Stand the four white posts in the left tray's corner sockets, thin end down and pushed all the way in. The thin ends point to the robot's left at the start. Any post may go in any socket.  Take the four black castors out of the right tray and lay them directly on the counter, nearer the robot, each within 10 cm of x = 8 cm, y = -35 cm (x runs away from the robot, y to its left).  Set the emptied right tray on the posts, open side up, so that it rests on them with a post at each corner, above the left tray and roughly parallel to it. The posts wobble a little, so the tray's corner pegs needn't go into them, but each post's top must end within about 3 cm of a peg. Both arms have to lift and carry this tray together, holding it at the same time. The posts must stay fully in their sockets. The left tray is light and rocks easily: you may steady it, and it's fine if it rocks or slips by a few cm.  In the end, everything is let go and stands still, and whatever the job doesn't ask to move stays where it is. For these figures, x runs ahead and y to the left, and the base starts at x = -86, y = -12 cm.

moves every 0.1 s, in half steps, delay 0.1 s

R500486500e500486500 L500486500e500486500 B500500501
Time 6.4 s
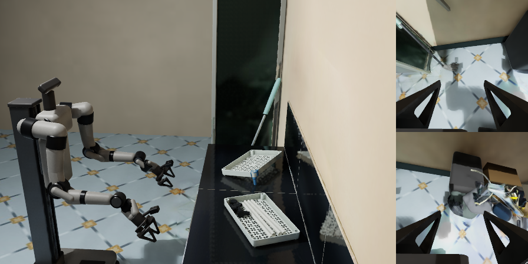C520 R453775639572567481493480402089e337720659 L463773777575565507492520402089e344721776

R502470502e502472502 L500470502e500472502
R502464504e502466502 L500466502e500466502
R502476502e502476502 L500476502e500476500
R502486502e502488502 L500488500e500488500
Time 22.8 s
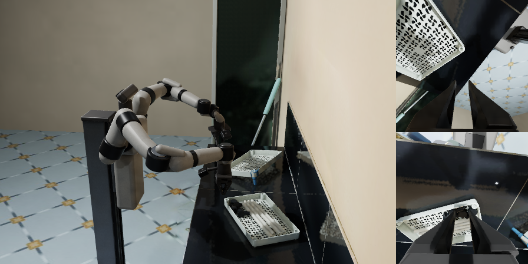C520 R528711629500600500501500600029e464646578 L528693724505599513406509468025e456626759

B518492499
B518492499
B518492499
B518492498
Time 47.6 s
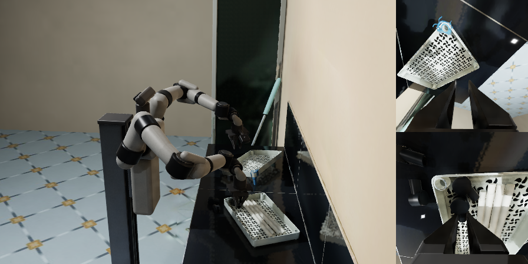C520 R544724626499600501597501525016e484648568 L549693712505599513405509469025e477626747

R505474493
R497500494
R495502495
R495502495
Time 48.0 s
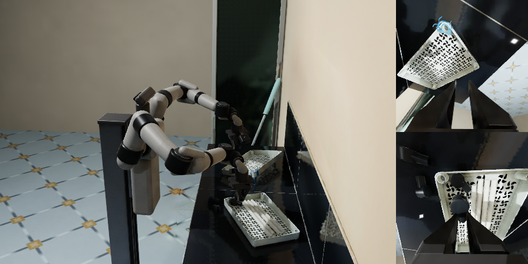C520 R546718626501600501597499525016e483644567 L549693712505599513405509469025e477626747

R495502495
R495502495
R495502495
R495500497
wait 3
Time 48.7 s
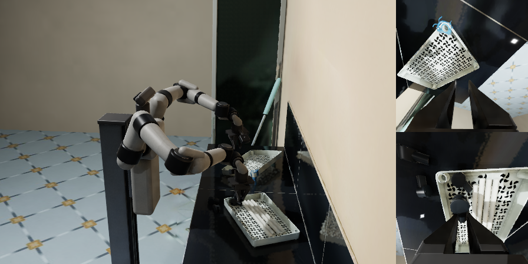C520 R545718626500600500597500524016e484644567 L549693712505599513405509469025e477626747

R479498535
R460498572
R452496602
R457488607
R466496590
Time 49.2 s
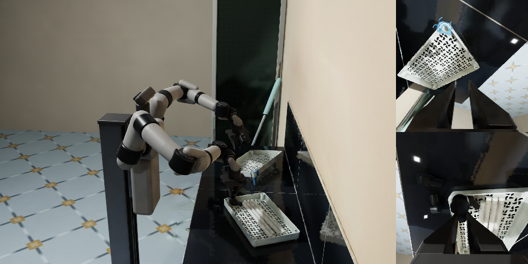C520 R537720638498600500598502522016e487646572 L549693711505599513405509469025e477626747

R467508580
R483524549
R494536527
R503548506
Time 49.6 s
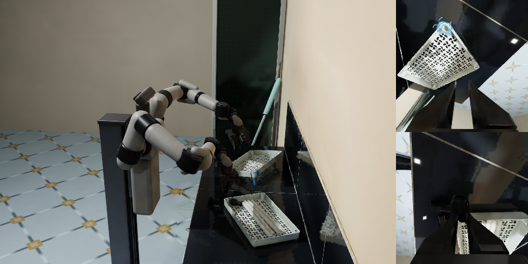C520 R530723651499600500597501524016e493650579 L549693711505599513405509469025e477626747

R508550501
R507536503
R505520507
R507504507
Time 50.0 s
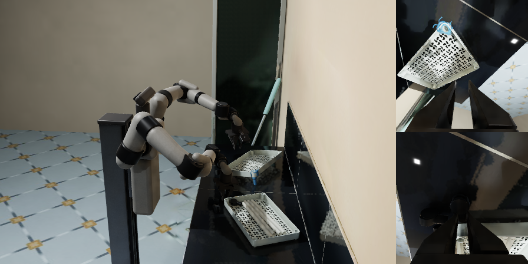C520 R530732650498600500597502522016e493655580 L549693711505599513405509469025e477626747

R507500503
R507498503
R507498503
R507498505
R507498503
R507498503
R507498503
R507498503
R507498503
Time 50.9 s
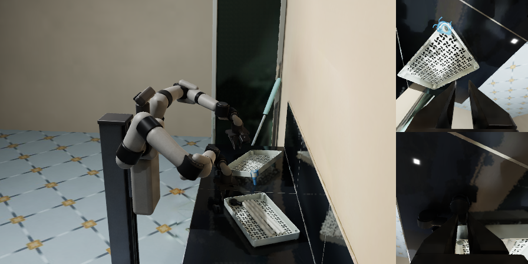C520 R530732650498600500597502522016e493656580 L549693711505599513405509469025e477626747

R505498503
R502498502
hold
hold
R500498502500500498514
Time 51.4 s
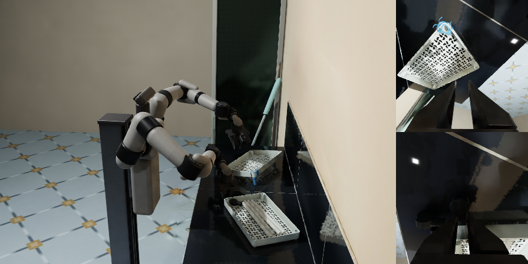C520 R531732650499600500597501523016e493656581 L549693711505599513405509469025e477626747

R500496502500500498511
R500496500500500500507
R500494500
R500484500
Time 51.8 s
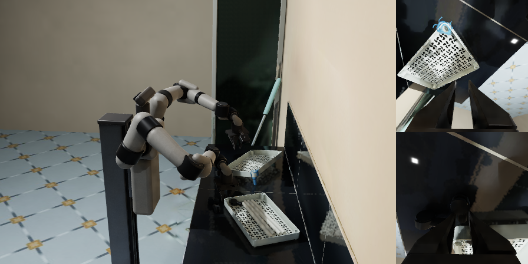C520 R531733650500600500597500523026e493656581 L549693711505599513405509469025e477626747

R502476500
R502450502
R504428501
R511420492500494498511
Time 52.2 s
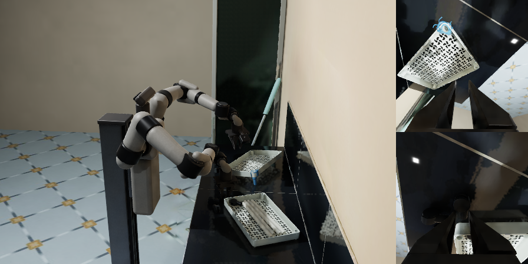C520 R530728652500600500597500525026e493653580 L549693711505599513405509469025e477626747

R514428484498486498511
R520452473498474500507
R524468470500466500500
R525484464500464500500
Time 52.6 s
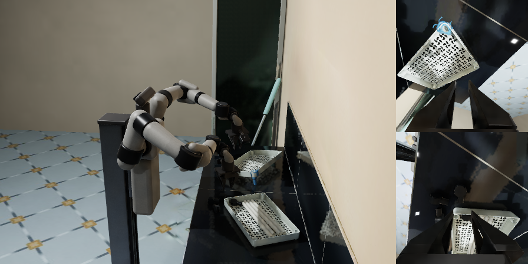C520 R533717649500600500592500539036e491645577 L549693711505599513405509469025e477626747

R532486459500464498500
R533488461500464498500
R531490461498466498500
R522502473498476498500e493486493
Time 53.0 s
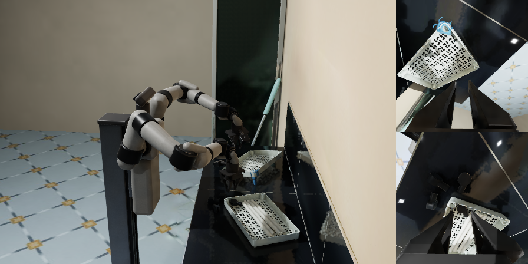C520 R538716643499600501577500564037e487642572 L549693711505599513405509469025e477626747

R516510482498488498500e498492500
R507518493
R502524500
R500516500
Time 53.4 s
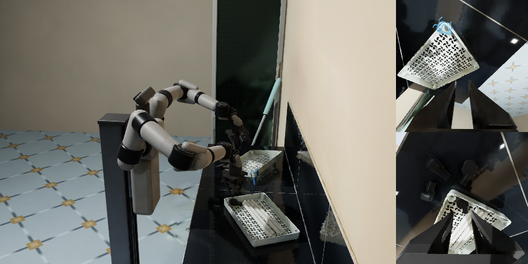C520 R541719639500600499572500570037e486642571 L549693711505599513405509469025e477626747

R498506502
R504494501
R504494501
R504494501
R504494501
R504494499
R504496499
R502496500
R502496500
hold
R502496500
R502496500
hold
R502496500
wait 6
R504512499500512500500
R508526497500526500500
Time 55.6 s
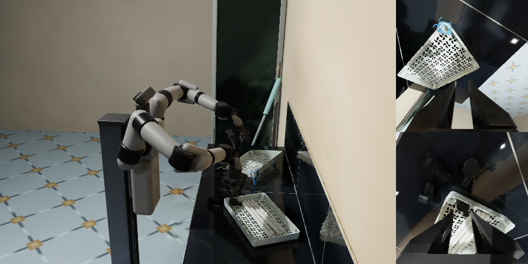C520 R541721639500600499573500569037e486643571 L549693711505599513405509469025e477626747

R502536500500518502500
R492538501
R492530501
R494520501
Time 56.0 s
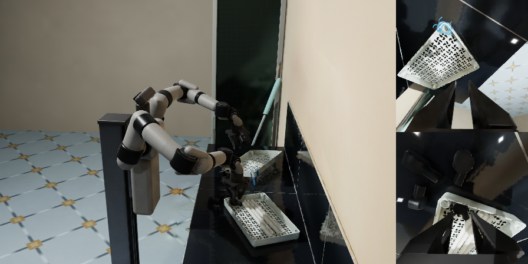C520 R542726639501600499579500561037e488646572 L549693711505599513405509469025e477626747

R492518501
R490518499
R488516500501500504494
R488516500501500504494
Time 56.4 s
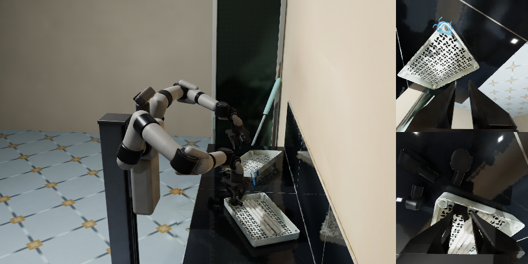C520 R543726639502600499579499561036e488646573 L549693711505599513405509469025e477626747

R488518500501500504489
R488516500501500504489
R488516498501500504489
R486518498501500504489
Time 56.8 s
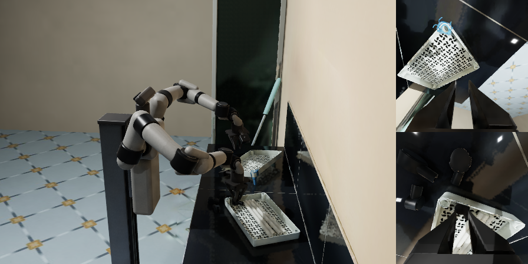C520 R543726639502600500579499561022e488646573 L549693711505599513405509469025e477626747

R486518498501500504490
R486518500501498504492
R484518500499498504494
R484518498499500506495
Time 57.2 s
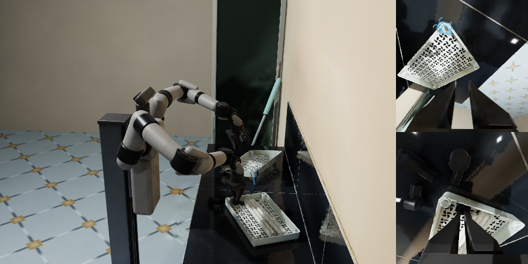C520 R544726639502600500579498561006e488646572 L549693711505599513405509469025e477626747

R483518496
R483518496
R485518496
R485518496
R485504496
R485488496
R485456496
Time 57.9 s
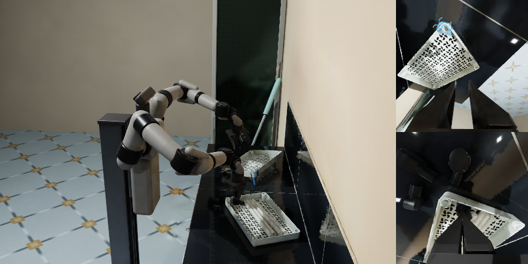C520 R543726639502600500579498561000e488646572 L549693711505599513405509469025e477626747

R490428499
R502442498
R499480496
R489506495
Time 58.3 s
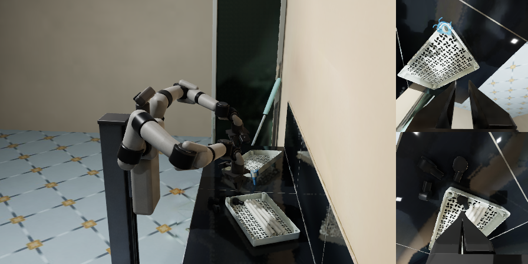C520 R543715640502600500579498562000e487641572 L549693711505599513405509469025e477626747

R488508498
R488508498
R488508498
R490506497
R490506497
R492504499
R492504499
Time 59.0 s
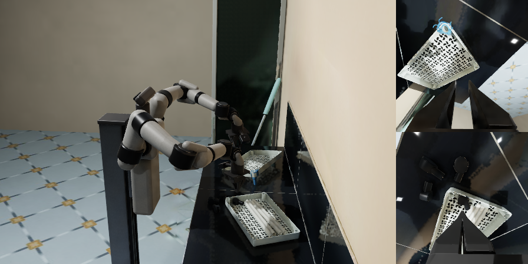C520 R543716640501600500579499562000e486641572 L549693711505599513405509469025e477626747

R492504499
R492504499
R492504499
R494504499
R494502499
R494500499
R496500499
R496500499
R496500499
R496500499
R496500499
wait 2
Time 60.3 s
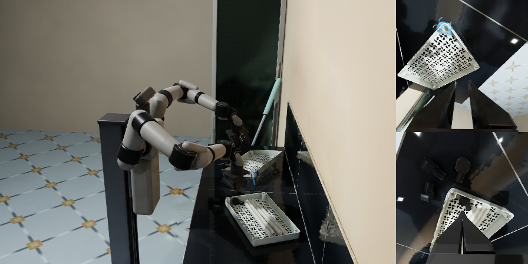C520 R542716639500600500579500562000e486642571 L549693711505599513405509469025e477626747

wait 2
R504502497513506508540
R509504495527512518540
R520506487533516519533
R522506487533516519513
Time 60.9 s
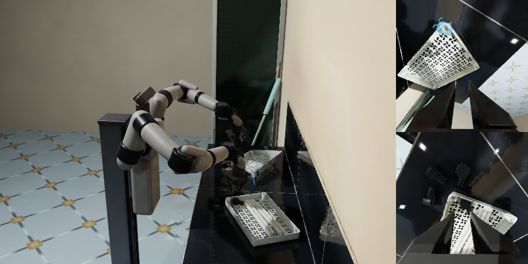C520 R542717639491599511581500558036e485645569 L549693711505599513405509469025e477626747

R515508492531514520500
R515508494529514518500
R508516499518508510500
R501524504508504503500
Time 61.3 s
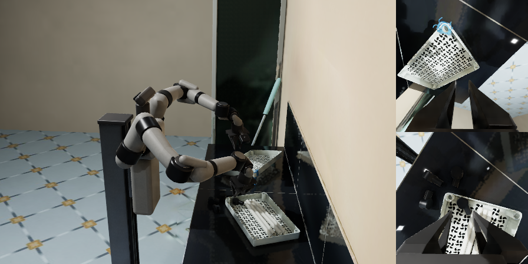C520 R544719638481593532587501550043e484652566 L549693711505599513405509469025e477626747

R501512508
R505502503
R506498501
R504496501
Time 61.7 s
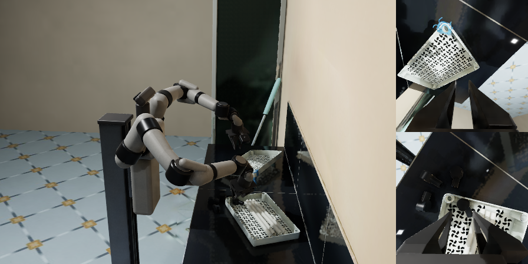C520 R544722638480591535587501549043e484654566 L549693711505599513405509469025e477626747

R506496501
R506498501
R507496503
R506496501
R506496501
R506498501
R506496501
R506496501
R506496501
R506496501
R506496501
R504498501
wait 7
R500502502
R501508506
R499512508
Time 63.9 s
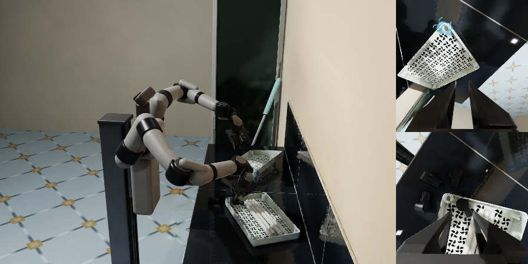C520 R544722638481591535587500549043e484654566 L549693711505599513405509469025e477626747

R497510508
R495510507
R497514507
R495514505
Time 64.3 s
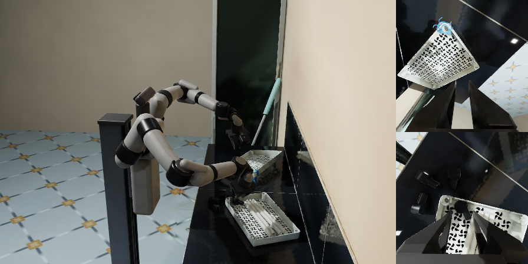C520 R544723640481591536587499549043e484655567 L549693711505599513405509469025e477626747

R495516505
R497514505
R495514507
R495514507
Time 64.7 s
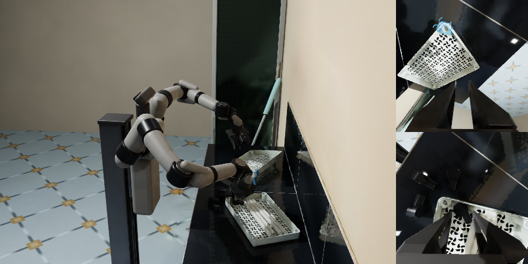C520 R544726641481591536587499549043e485656567 L549693711505599513405509469025e477626747

R495516505
R495514505
R496510503
R498504502
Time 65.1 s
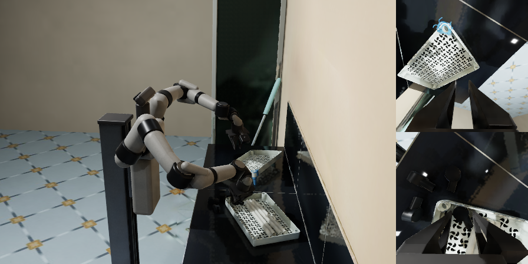C520 R543728642480591536587499549043e485658568 L549693711505599513405509469025e477626747

hold
hold
R498502500498500502494
R498502500498500502494
R498502500498500500489
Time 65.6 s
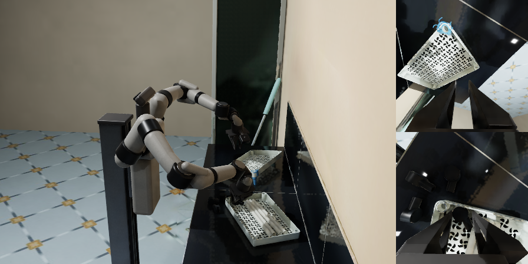C520 R543728642481591536587499549040e485658568 L549693711505599513405509469025e477626747

R498500498498500500489
R496500499500500502489
R498500498500500502489
R498498500500500500494
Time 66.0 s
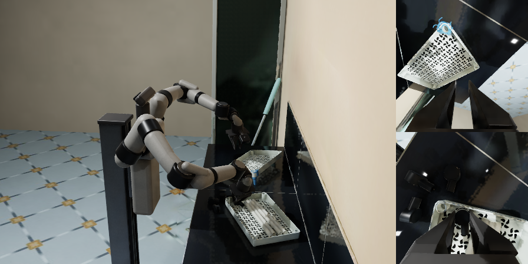C520 R543729642480591535587500549028e485658568 L549693711505599513405509469025e477626747

R498498500500500500494
R501486494500500502494
R503474492500500502505
R505442491
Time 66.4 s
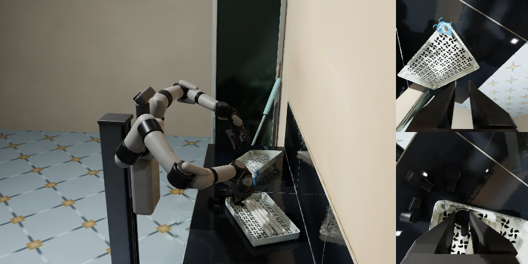C520 R543729642480591535587500549028e485657568 L549693711505599513405509469025e477626747

R509410491
R509430495
R505472495
R495500497
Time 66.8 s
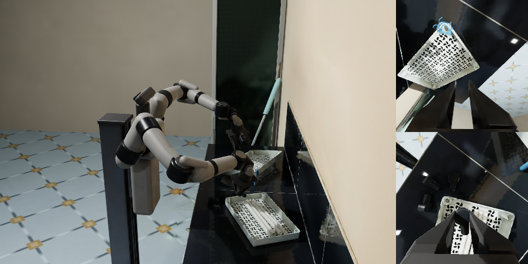C520 R545716641481592536587498549028e484652567 L549693711505599513405509469025e477626747

R493502497
R493500497
R493500497
R496500499
R496500499
R496500499
R496500499
R496500499
R496500499
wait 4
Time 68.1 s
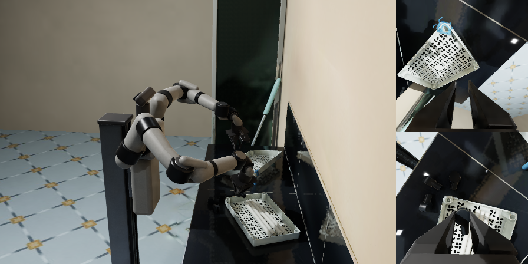C520 R544717640480591535587500549028e485652567 L549693711505599513405509469025e477626747

R492498542
R481498581
R480502598
R489504589501496494500
R499520547
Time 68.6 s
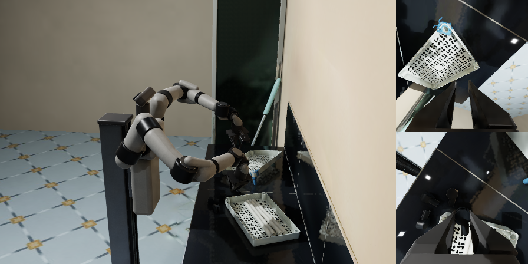C520 R540719653478591535587502549028e488655571 L549693711505599513405509469025e477626747

R503536522
R509544505
R504550501
R503534506
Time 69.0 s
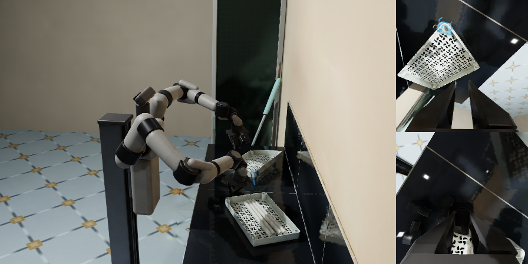C520 R540727657480592534588502548028e490658574 L549693711505599513405509469025e477626747

R505520507
R507506505
R507500503
R507498503
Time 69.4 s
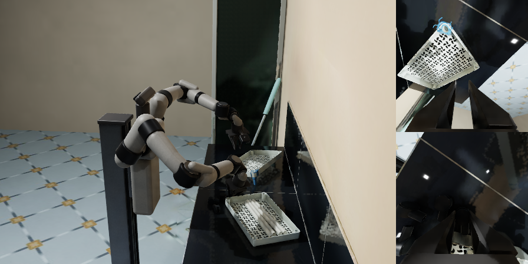C520 R539731657479592535588502548028e490661575 L549693711505599513405509469025e477626747

R507496503
R507496503
R507496503
R507496503
R507496503
R505496503
R504496501
R504498501
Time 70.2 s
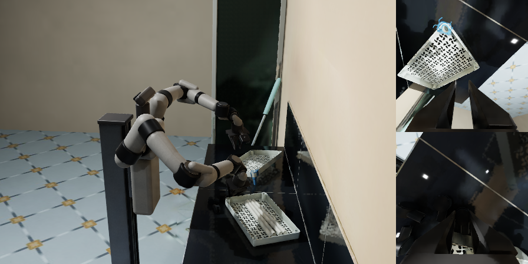C520 R540731657480592535588501548028e490661575 L549693711505599513405509469025e477626747

R504498501
R502496502
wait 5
R502498500500500500514
R502498500500500500511
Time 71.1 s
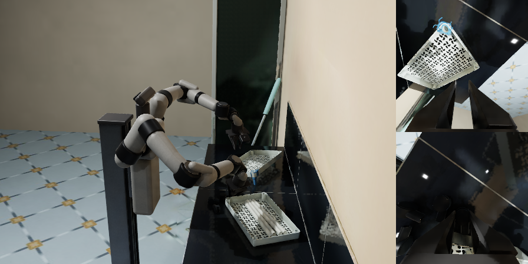C520 R540731657480592535588501548030e490661575 L549693711505599513405509469025e477626747

R500496500500498500507
R500496500
R500486500
R500476498
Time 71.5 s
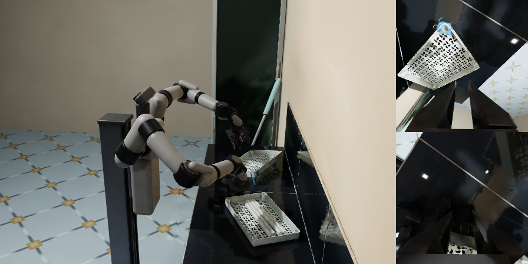C520 R540731658480592535587500549038e490660575 L549693711505599513405509469025e477626747

R502442498
R502412500 Le497488494
R514422468491500491494 L511504466488508502500e511500494
R515450439482498486494 L526508430476518501500
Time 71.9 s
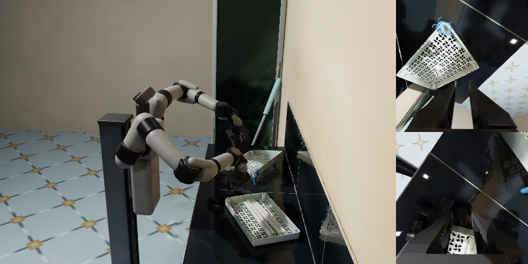C520 R540719658481592534586499551037e490655574 L549693711504599512405507469025e478626746

R518480402473494478489 L527512393462520501500
R521494378466488471493 L513526381452516505500
R523496365467482466500 L502528374448510505500
R527492363470480462500 L496524375446504504500
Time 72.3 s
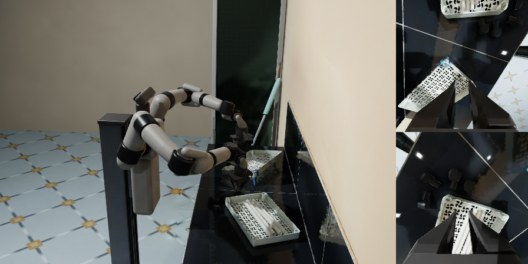C520 R544715640496599516582494557025e484645568 L553694689503598483402500479025e483632746

R523494361475476463500 L490526372446498504500
R519496362477472467500 L488528370446494504500
R521494362479472469500 L494534370452490505500
R519492362482472470500 L502538370458486506500
